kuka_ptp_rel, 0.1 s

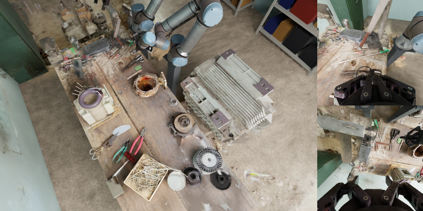R joints 75 -126 111 -105 -84 -13, 374 -183 444, 52 -2 -85, 0 100 -3, 87. L joints 51 -111 151 -155 -115 -139, 278 56 137, 4 -56 -83, -100 -9 2, 2. Camera 883 993 1314, -31 -33 -89, -74 67 1

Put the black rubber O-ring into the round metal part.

R: GRIP(87.6)
L: PTP_REL {A1 1.30, A2 0.01, A3 -0.78, A4 1.99, A5 -0.56, A6 2.27}
L: GRIP(0.4)
